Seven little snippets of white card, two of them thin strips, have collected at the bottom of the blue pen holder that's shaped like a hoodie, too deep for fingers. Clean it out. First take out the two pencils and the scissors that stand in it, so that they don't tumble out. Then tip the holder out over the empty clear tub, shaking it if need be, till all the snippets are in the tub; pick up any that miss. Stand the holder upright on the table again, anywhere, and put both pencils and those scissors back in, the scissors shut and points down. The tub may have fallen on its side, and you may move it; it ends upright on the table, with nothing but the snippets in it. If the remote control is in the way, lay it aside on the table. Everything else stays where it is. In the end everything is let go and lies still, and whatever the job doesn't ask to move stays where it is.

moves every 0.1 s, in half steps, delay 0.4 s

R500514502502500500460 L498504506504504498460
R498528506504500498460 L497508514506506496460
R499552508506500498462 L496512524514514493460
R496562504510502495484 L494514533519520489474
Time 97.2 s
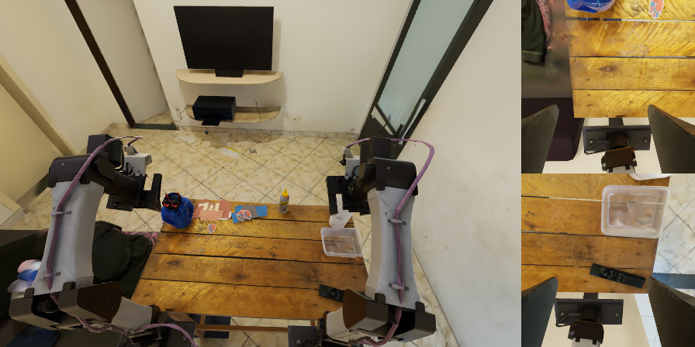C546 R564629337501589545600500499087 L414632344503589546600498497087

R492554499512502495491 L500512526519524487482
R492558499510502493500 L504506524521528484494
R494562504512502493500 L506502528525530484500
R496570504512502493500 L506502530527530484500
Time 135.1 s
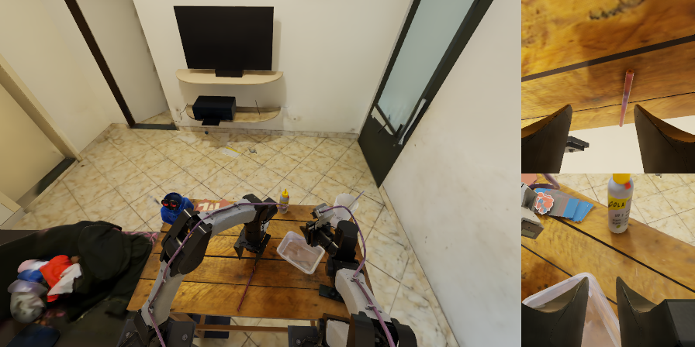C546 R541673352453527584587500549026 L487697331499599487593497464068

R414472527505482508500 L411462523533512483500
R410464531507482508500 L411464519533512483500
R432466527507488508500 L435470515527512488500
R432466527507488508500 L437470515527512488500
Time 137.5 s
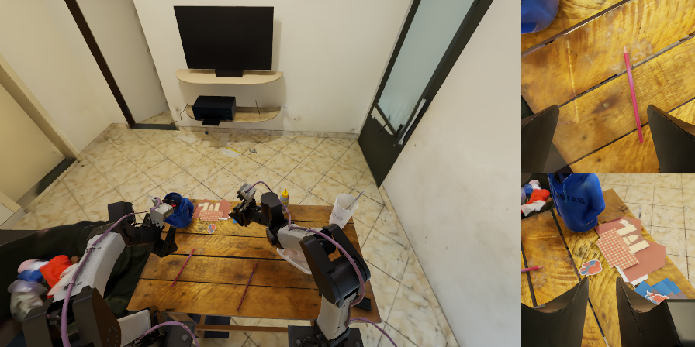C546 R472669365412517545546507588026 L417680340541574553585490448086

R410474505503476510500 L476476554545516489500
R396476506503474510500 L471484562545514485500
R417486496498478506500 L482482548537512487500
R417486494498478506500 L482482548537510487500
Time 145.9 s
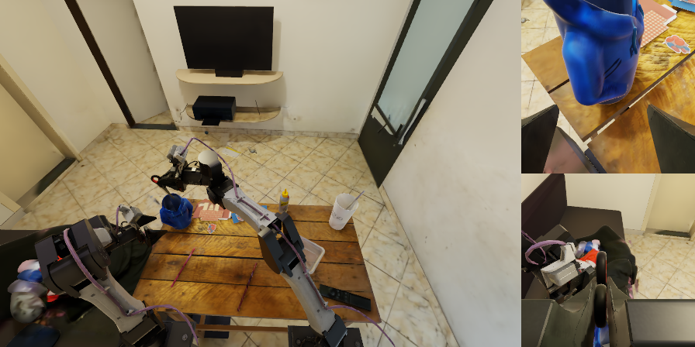C546 R417628368400491501501491600008 L400688364567519572573500432086

R498508502
R498508502
R498508502
R498506502
R498506502
R498506502
R498506502
R498506502
R498506502
R512510499498504496493
R528514498496508494493
R556512494493514492493
R579480490500520496493
R587448487506522500493
R589440487508524499493
R587456487506524496493
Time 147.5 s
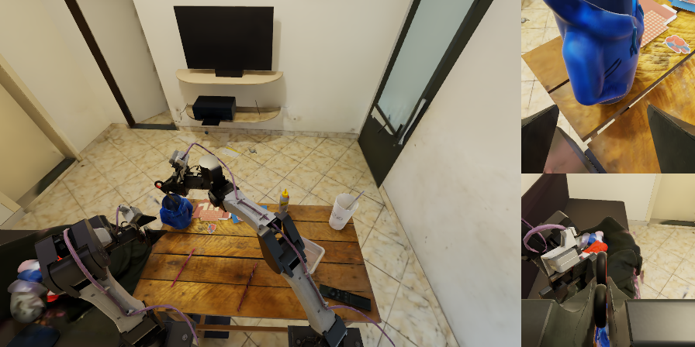C546 R420639367400499503503499600008 L400688364567519572573500432086

R589478489501526492493
R564486495502520494493
R566488495502520494493
R573494490499520492493
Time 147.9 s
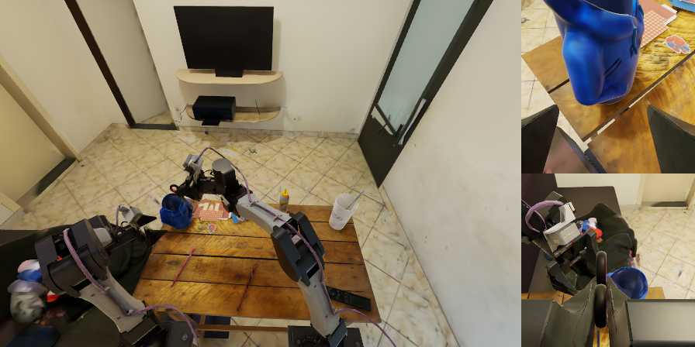C546 R435636364401503514514500599008 L400688364567519572573500432086

R587496487497524490493
R566480493502518496493
R566480493502518496493
R573492488499520492493
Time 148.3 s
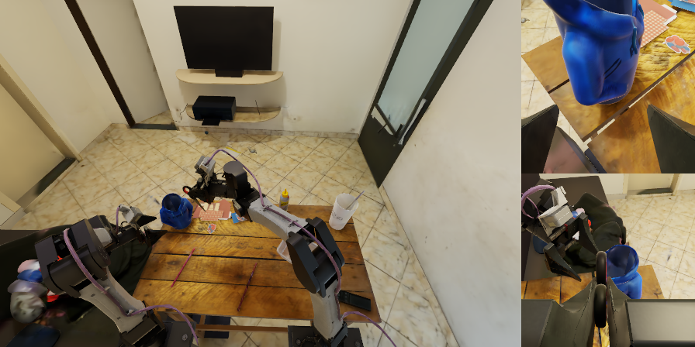C546 R444639363403509522522502597008 L400688364567519572573500432086

R587504485497524488493
R566490491501518492493
R566488493502518494493
R573496490499518492493
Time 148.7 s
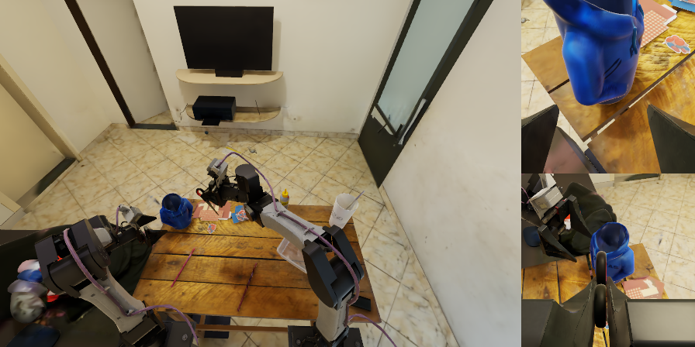C546 R456641361406515531532504595008 L400688364567519572573500432086

R587508485497522488493
R566496491501518492493
R563494489501516492493 L504502506
R571500489499518490493 L511504511
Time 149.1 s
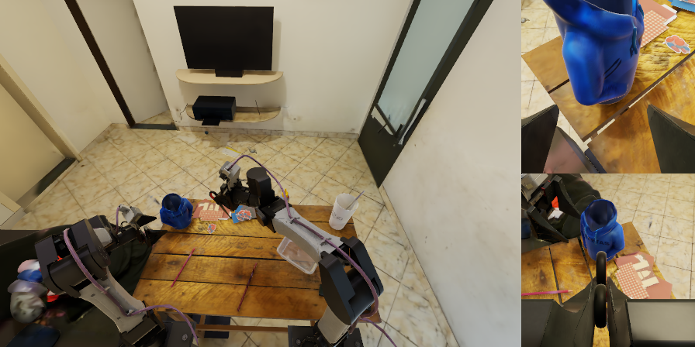C546 R467642360410521539541505591008 L400688364567519572573500432086

R587510485497522488493 L517508513498502498500
R564500491501516492493 L522514500492502495500
R563498489501516492493 L530518500489504493500
R571506487499518490493 L529520506492504495500
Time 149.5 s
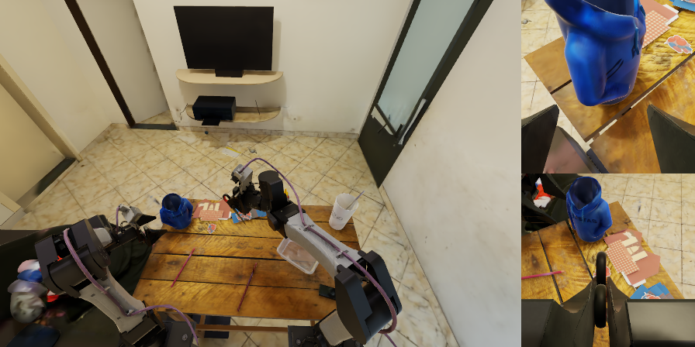C546 R480645358417529548551505586008 L398687367566518573574504433086

R587514483495520486493 L531522508492504497500
R563502489499516490493 L528524502490504495500
R561502489501514490493 L530528502489504493500
R569510487499516488493 L531530508492504495500
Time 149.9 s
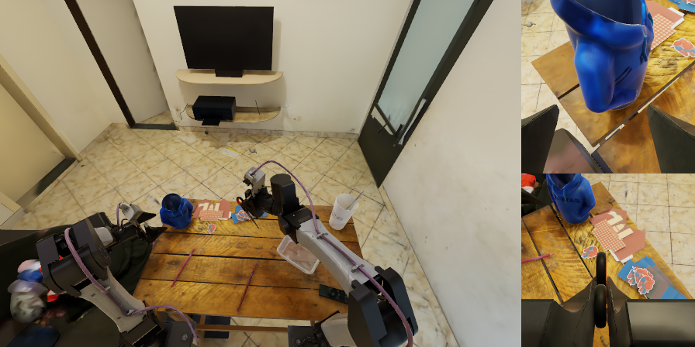C546 R489646356422533553558505581008 L399687368566518572573504432086

R585516484495520486493 L535532511489504493500
R561506487499514490493 L534536501485502491500
R561504487501514490493 L534540499483502491500
R569512485497514488493 L534540501485502491500
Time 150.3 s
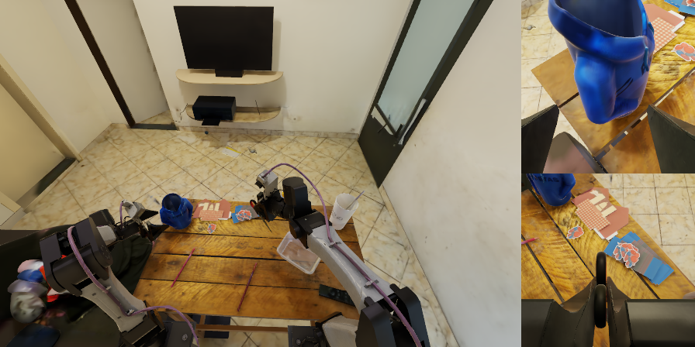C546 R501649354430540559566504575008 L401686371567518572572507431086

R585518482495518486493 L536542505487504493500
R559508488499514490493 L534540499485502491500
R559508488499512490493 L532540498485502491500
R567514483497514488493 L532538500485502493500
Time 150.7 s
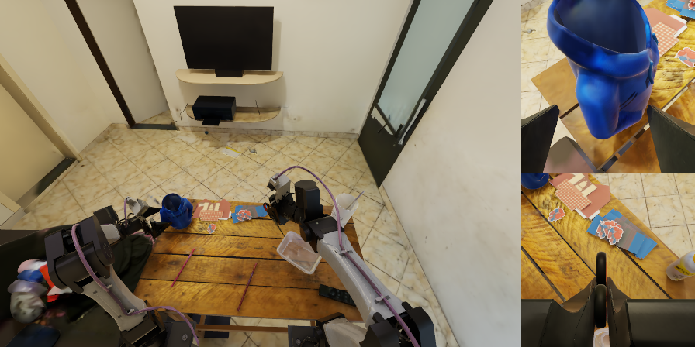C546 R512651353438546564573502568008 L403686374568518571571507430086

R583518482495518486493 L534542501485504493500
R557510484497512488493 L530540500488502495500
R557512486499510488493 L526536502490502495500
R565518483497510488493 L526534504490500497500
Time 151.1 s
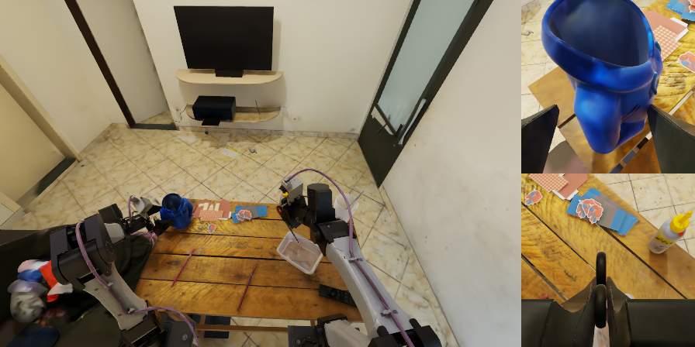C546 R524653351447551568579500561008 L405687376569518570570505429086

R581524482497512488493 L530536504488500495500
R553514484499506492493 L526536500488500495500
R549516482500500494493 L524538496486498495500
R553518480498500494493 L524538496488498495500
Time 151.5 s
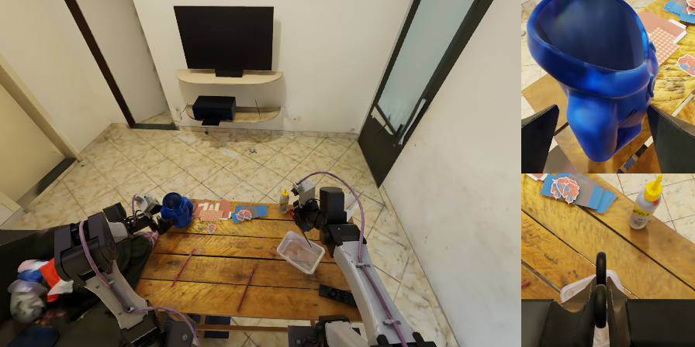C546 R535656350457556571585497553008 L408688377570518569569505428086

R568526477498502494493 L526538498488500495500
R543518483 L524540494486500495500
R541520483500496496493 L524540494488500495500
R547524482498496496493 L524536496490500497500
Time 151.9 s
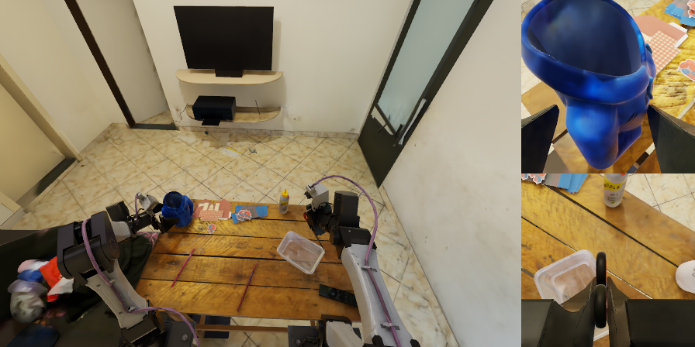C546 R547659348465559573589495546008 L409688379570517569569506428086

R563532479496498496493 L526536498488500495500
R541528485496496496493 L524536494488500495500
R533526487496494498493 L521536492488500495500
R529522488498494498493 L519534493490500497500
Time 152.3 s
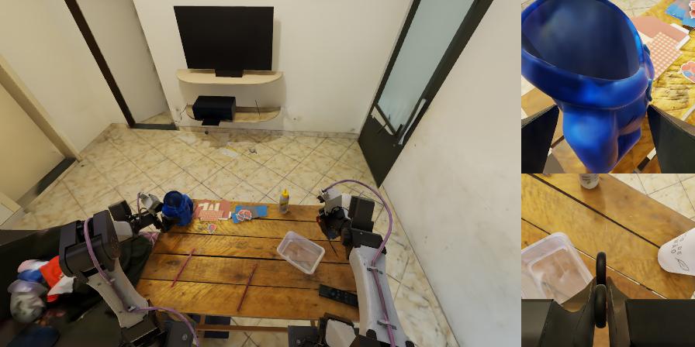C546 R560662346472561574591492541008 L411689380570518569569505428086

R533524487496496500493 L519534493490500497500
R525520490498496500493 L519534493490500497500
R517518491 L517536491490500497500
R512514493498494502493 L517536491490500497500
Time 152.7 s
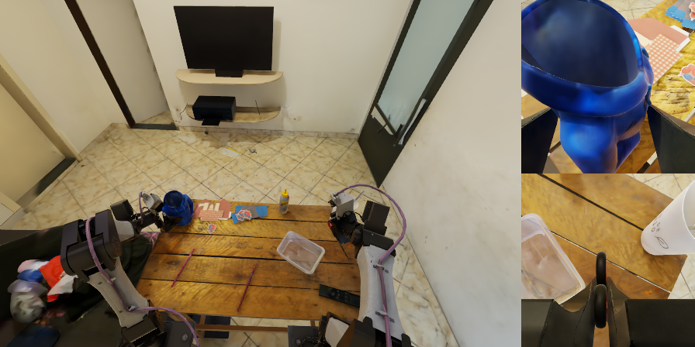C546 R568665344475562574592490539008 L411689381570518569569504428086

R508514493498494502493 L517536493490500497500
R506512496498494502493 L516530493490500497500
R506508496 L510518495494498498500
R504508496498496502493 L508508495
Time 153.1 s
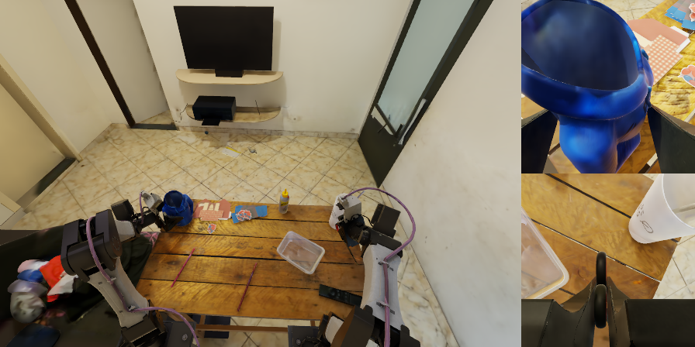C546 R573668343477563574592489538008 L412690381571518569569504428086

R504508496 L508506495
R502504498 L508504495
R498504498 L508502497
R492500499500496504493 L506502498
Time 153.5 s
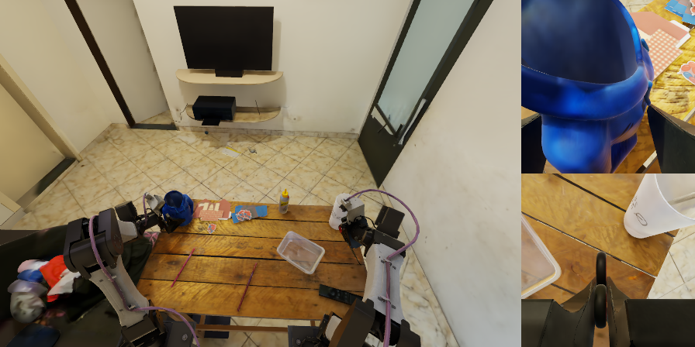C546 R576669342478564573592488538008 L413693380570520569570501429086

R490498501500496504493 L506502498
R490498501500496504493
R490498499500496504493
R492498501500496504493
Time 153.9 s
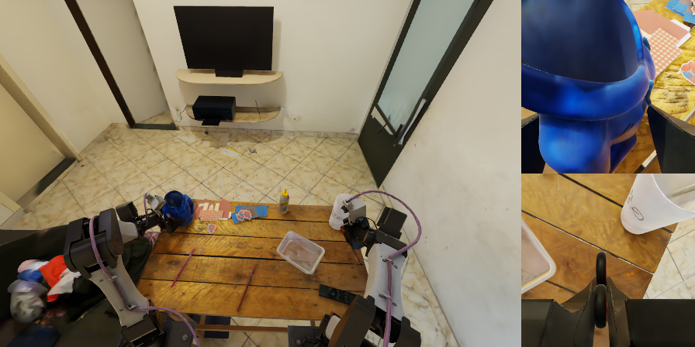C546 R577670342479565573592488537008 L414693380570520569570500429086

R494498502
R496498502
hold
hold
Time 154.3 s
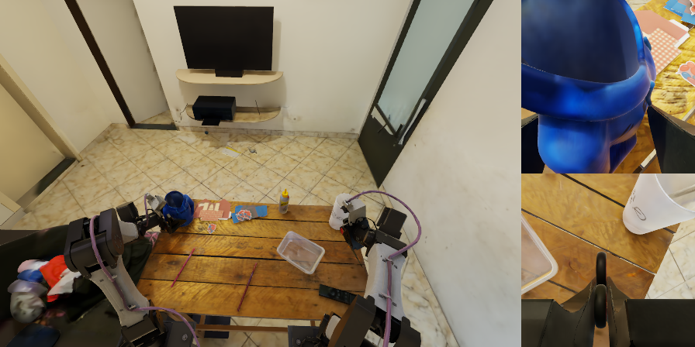C546 R577670342477565573592489538008 L414693380570520569570500429086

hold
hold
hold
hold
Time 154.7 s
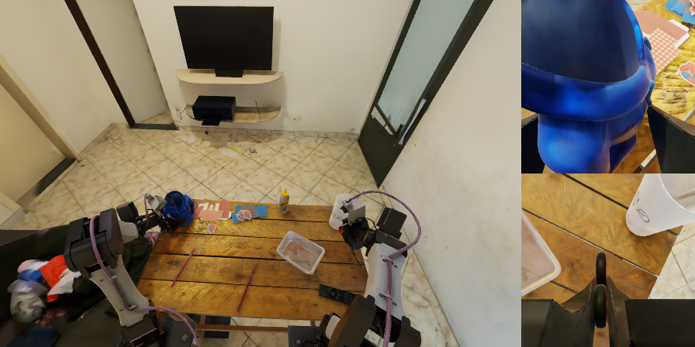C546 R576670342476564573591490539008 L414694380570520568570500428086

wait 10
L500498506
L503498510
L505498516
L507496517
L505494518
L502492520
L500492522
L496492520
L491492519
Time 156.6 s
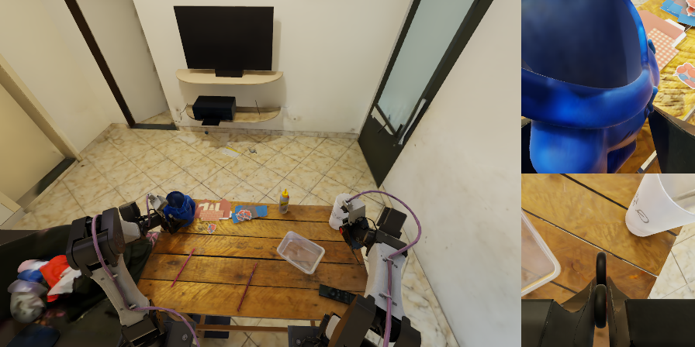C546 R576670342476564573591490539008 L417694381571520567569499427086

L487492517502496504500
L487492519502496504500
L487492519502496504500
L487492519502496504500
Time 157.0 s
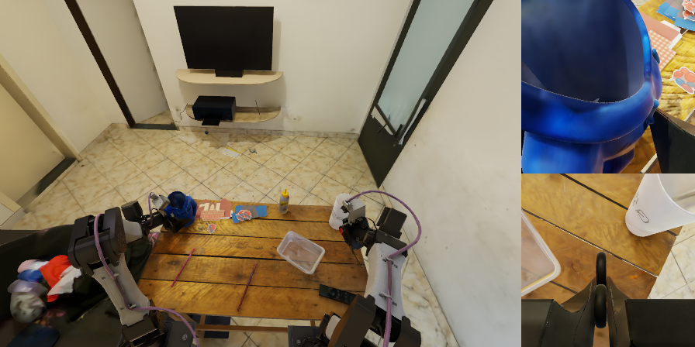C546 R576670342476564573591490539008 L418694381572520566568498427086

L487490517504496504500
L489492513502496504500
L491496509
L491496509
L492498507
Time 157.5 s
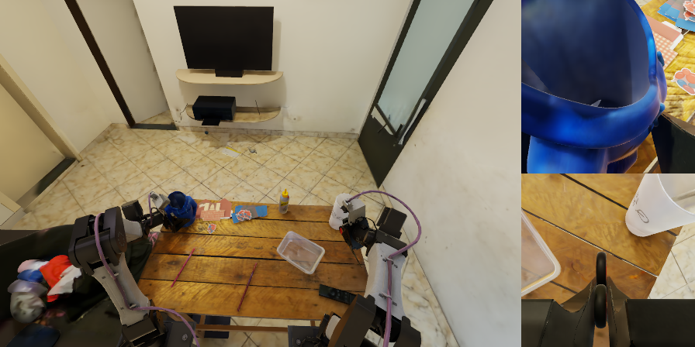C546 R576670342476564573591490539008 L418694382572520567568498427086

L496498502
hold
hold
L498500500500498500460
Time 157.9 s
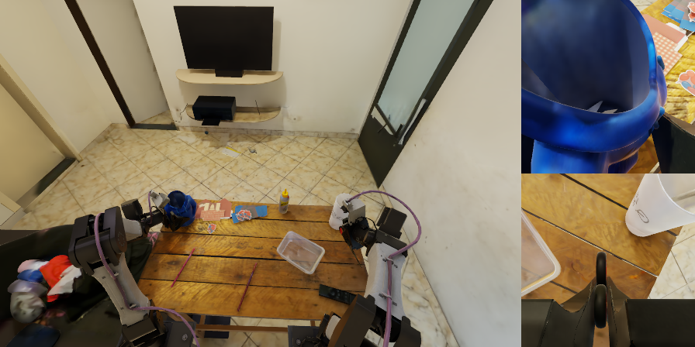C546 R576670342476564573591490539008 L417693383571520567569499427086

L498500500500498500460
L498492498500498500460
L498486498502500500460
L496460496502500500460
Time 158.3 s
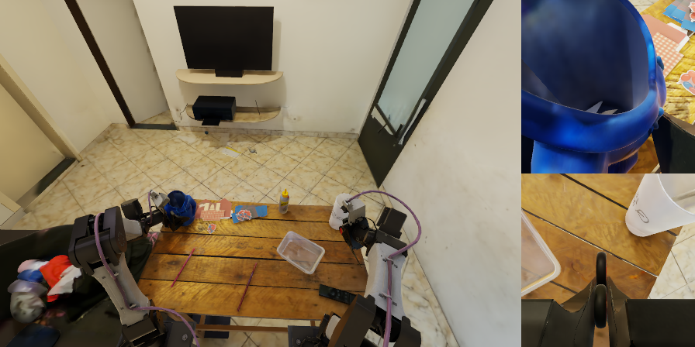C546 R576670342476564573591490539008 L417693383571520567569499428083

L496434494
L496420494
L494410500512502503490
L494418506516504505490
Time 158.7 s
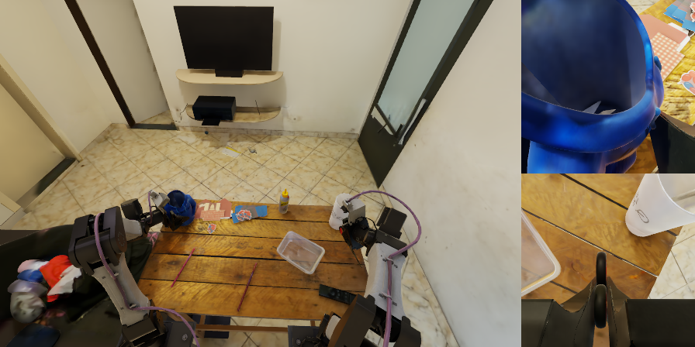C546 R576670342476564573591490539008 L417693383571521567569498428083

L494432506518504505490
L496448504516506503490
L498454502514506503490
L498452502516506503490
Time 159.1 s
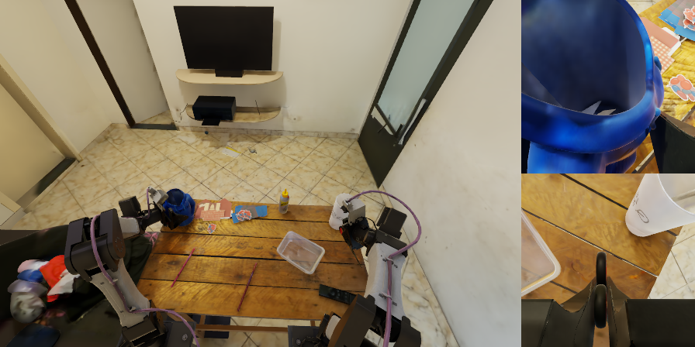C546 R576670342476564573591490539008 L417688382570524568571493430083

L496452502516506503490
L498456502514506503490
L500468502512506501490
L504484498506504500490
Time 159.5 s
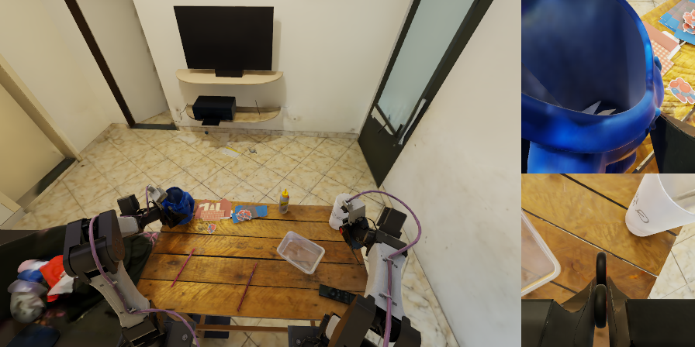C546 R576670342476564573591490539008 L416687382569524568571495430083

L504498496
L502502496
hold
hold
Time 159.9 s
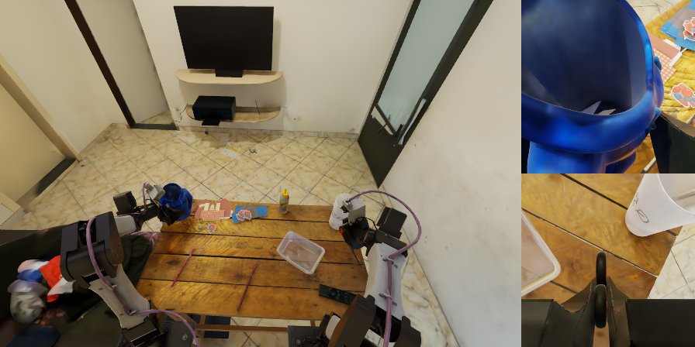C546 R576670342476564573591490539008 L416682383570521568570500428083

L502504498
L502504498
L502504496
L502504496
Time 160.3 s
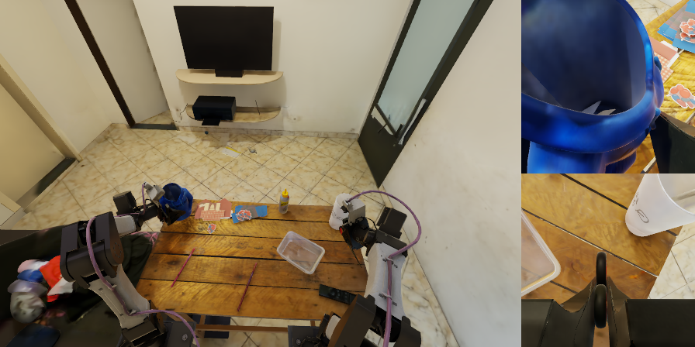C546 R576670342476564573591490539008 L416681383571520568569500428083

L502504496
L502506496
L502508496
L502508496
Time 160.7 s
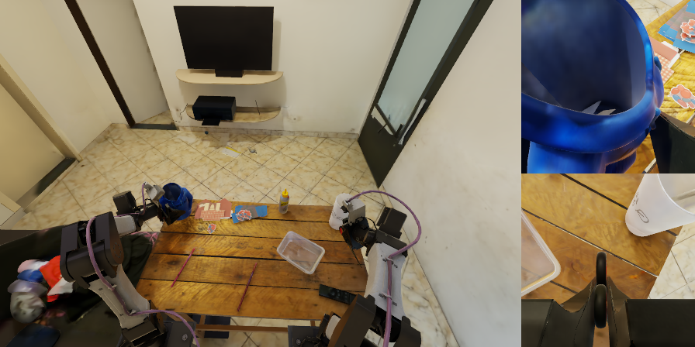C546 R576670342476564573591490539008 L416681383571520568569501428083

L502506498
L500504500
hold
hold
L512502497500502504490
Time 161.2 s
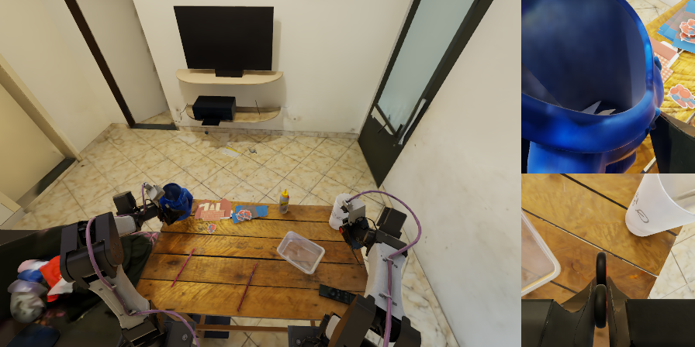C546 R576670342476564573591490539008 L416681382571520568569500428083

L523502492501502510490
L551500484503506520490
L575496482510508531490
L569496489512510531490
L565500489513508533490
L563506487511504537490
L563508485509504535490
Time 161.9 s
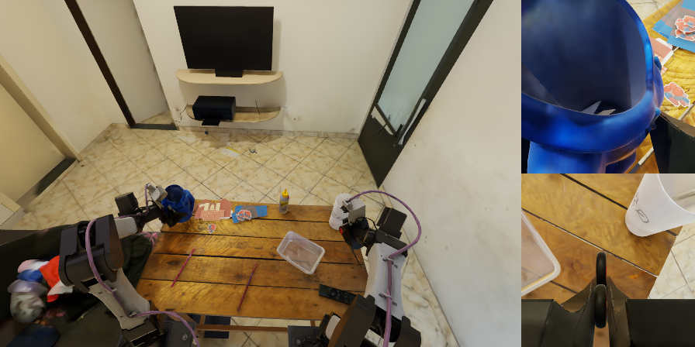C546 R576670342476564573591490539008 L422681379571525566568503427083

L567504487511506537490
L565504487513504541490
L561506487511504539490
L563504487511504539490
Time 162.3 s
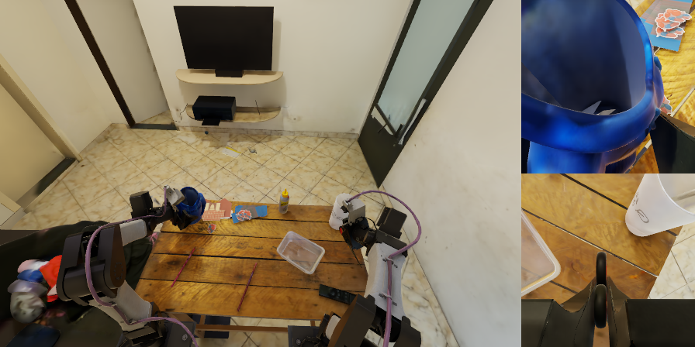C546 R576670342476564573591490539008 L436680375570533563561518423083

L561504489511502541490
L557506490511502539490
L557504490513500539490
L557504490513500541490
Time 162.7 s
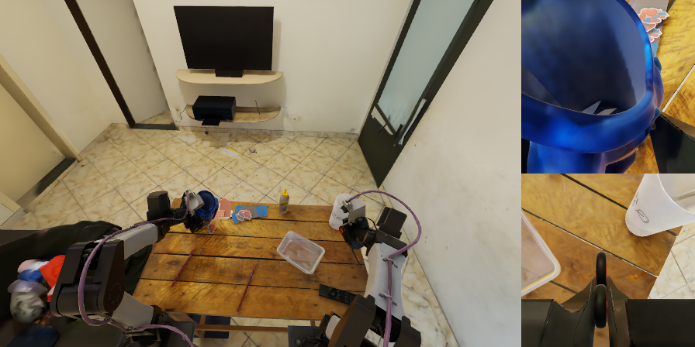C546 R576670342476564573591490539008 L449680371568542560552531420083

L553504490513500539490
L554498492515500541490
L556490498517500543490
L554480504519500539490
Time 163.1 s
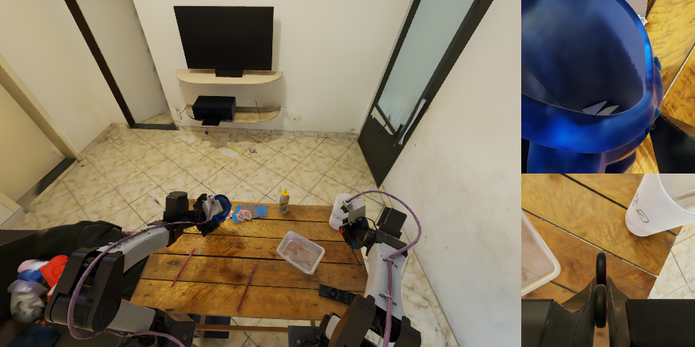C546 R576670342476564573591490539008 L462681366563551558541542419083

L561466515523500536490
L565466517525498538490
L563476515521498537490
L563488511519498541490
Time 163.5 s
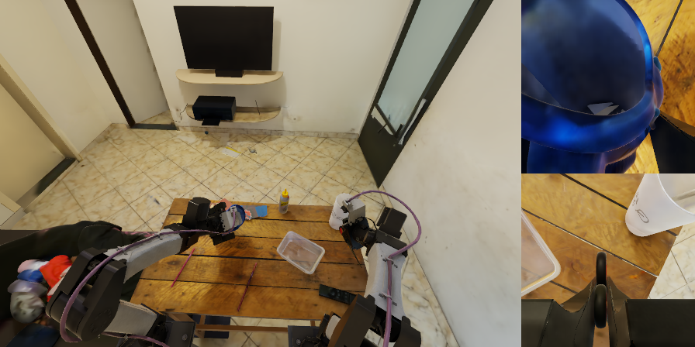C546 R576670342476564573591490539008 L473683360556561555528549417083

L563488509519498543490
L561484511521498539490
L567480511521500537490
L571480511521500539490
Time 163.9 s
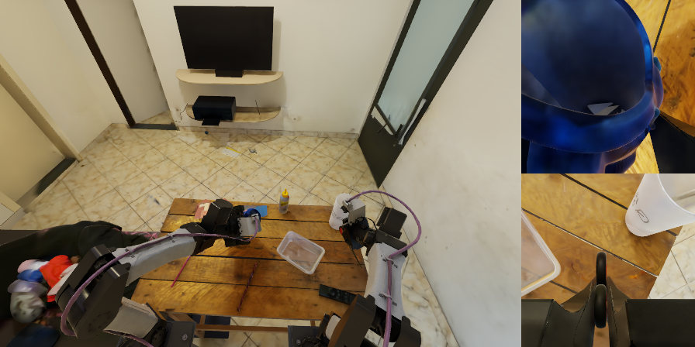C546 R576670342476564573591490539008 L484681357550566556516556419083

L567480511521500537490
L571480507523502538490
L573480507525502542490
L563482509525500536490
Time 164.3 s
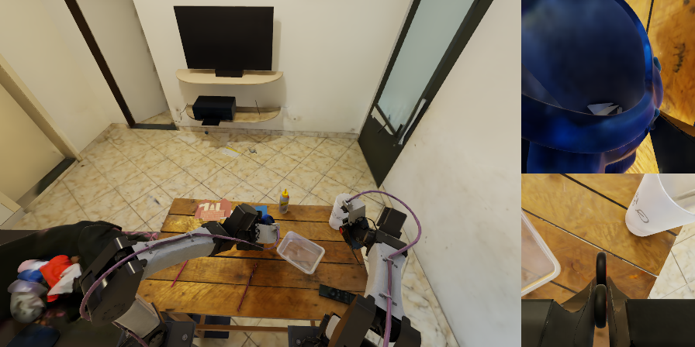C546 R576670342476564573591490539008 L497681354539573556500561421083

L553480512525502540490
L541480517526504546490
L536476525528506550490
L530476526528510552490
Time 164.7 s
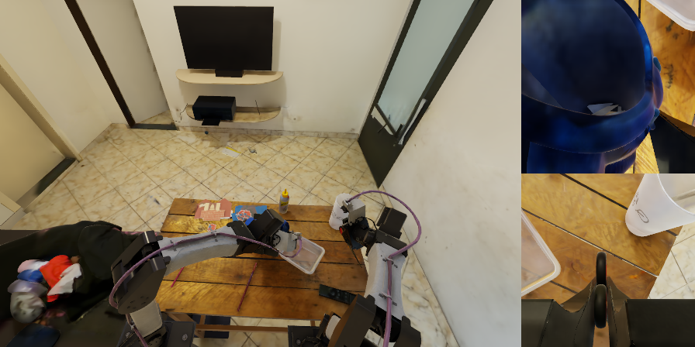C546 R576670342476564573591490539008 L507680351531576558486563424083

L520476527530510554490
L518476529530512554490
L520474527530512556490
L522474524530512556490
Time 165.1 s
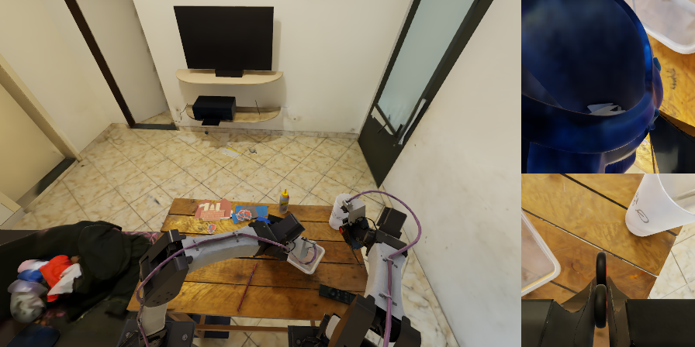C546 R576670342476564573591490539008 L512679351517578560468562428083

L528474524530514556490
L530472522530514556490
L530472520530514556490
L530472520530514552490
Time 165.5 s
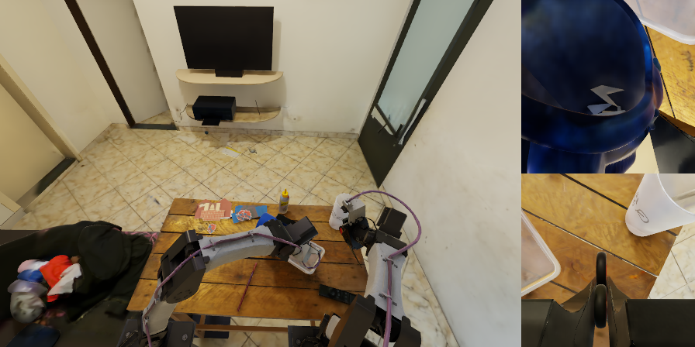C546 R576670342476564573591490539008 L515678352503577564449556435083

L525474516527512544490
L523476516527510540490
L521476514527510540490
L523478514527510540490
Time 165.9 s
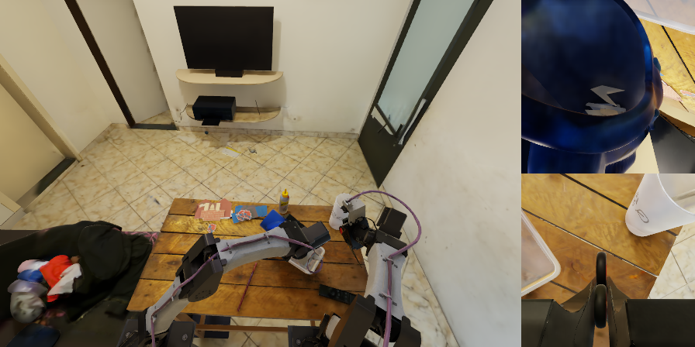C546 R576670342476564573591490539008 L518676353491573568432545442083

L517482511524508532490
L517482509524508528490
L515480509522506528490
L513482509522506524490
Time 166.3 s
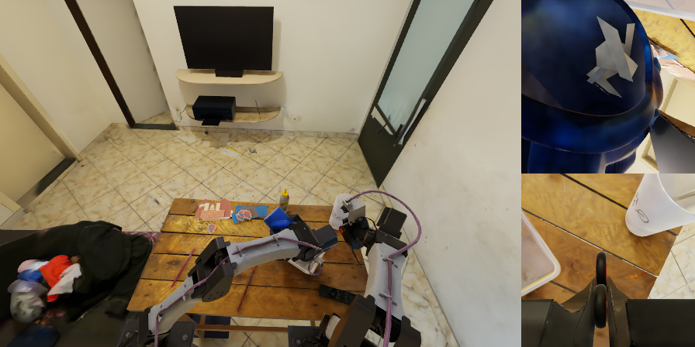C546 R576670342476564573591490539008 L521674355483568571423536448083

L513488507519504519490
L508490505517504517490
L508492505517504517490
L508492505517504517490
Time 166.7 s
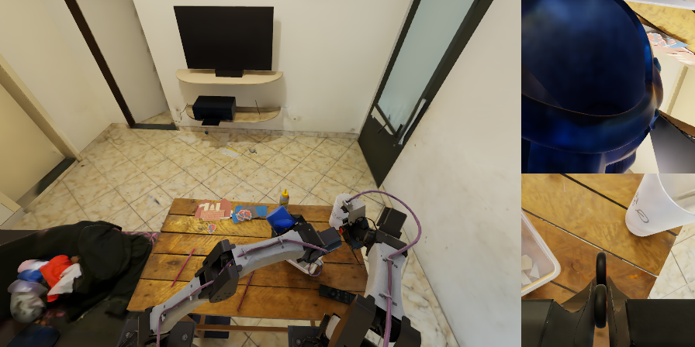C546 R576670342476564573591490539008 L522673355480565574419532450083

L506492504517504517490
L506492504517502513490
L502488504515500509490
L498484506512500505490
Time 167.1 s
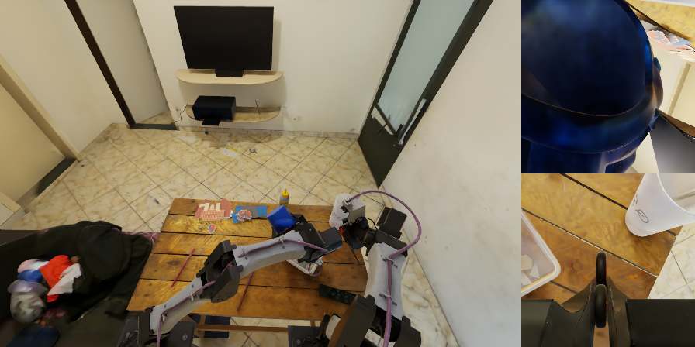C546 R576670342476564573591490539008 L523673355480564574419532451083

L496486506508500503490
L496490504
L496494502
hold
